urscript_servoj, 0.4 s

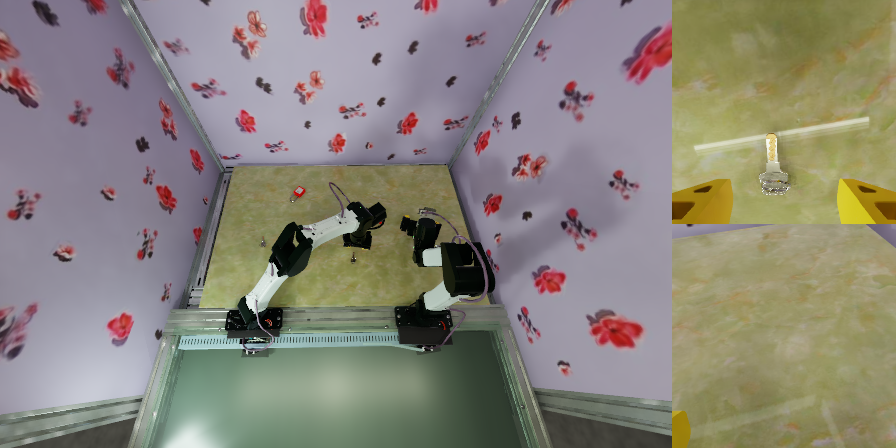R joints 2 90 20 44 14 7, 369 -343 74, 87 -24 -44, -26 -96 0, 94. L joints -57 133 116 -70 -1 -47, 264 -76 65, 3 -3 -100, -15 -99 2, 46. Camera -153 10 973, 49 0 -87, -2 -100 0
servoj([0.0280, 1.5700, 0.3448, 0.7653, 0.2406, 0.1185]) # right
rq_move(0) # right
servoj([-0.9891, 2.3238, 2.0221, -1.2261, -0.0158, -0.8139]) # left
rq_move(131) # left

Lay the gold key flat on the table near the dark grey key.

servoj([-1.0016, 2.3583, 2.0360, -1.2591, -0.0048, -0.8260]) # left
rq_move(130) # left
